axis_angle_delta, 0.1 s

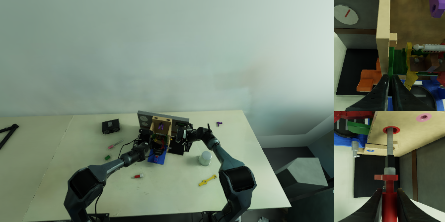R 406 -162 148, 39 35 -85, 92 -23 33, 17. L 413 35 127, 71 -18 -68, -24 -97 1, 6. Camera -54 -41 936, 66 -3 -75, -3 -100 1

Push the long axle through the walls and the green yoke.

right position: 0.3 0.8 -0.1; rotation: -0.53 -0.78 0.32 1.3; gripper: 0.0
left position: 0.0 0.0 0.0; rotation: 0.30 -0.89 -0.33 0.1; gripper: 0.0
